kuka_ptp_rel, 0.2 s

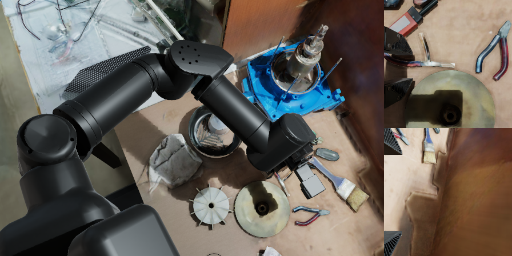R joints 3 -20 -19 -138 -3 77 37, 485 -321 183, 78 24 -58, 29 -96 -1, 108. L joints 110 157 90 -90 18 67 -50, 456 56 16, -2 -13 -99, -100 -9 4, 40. Camera 171 21 1064, 10 23 -97, 91 -41 0

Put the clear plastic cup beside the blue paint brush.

L: PTP_REL {A1 -2.69, A2 -1.46, A3 0.89, A4 -4.22, A5 0.76, A6 3.05, A7 -1.39}
L: GRIP(78.0)
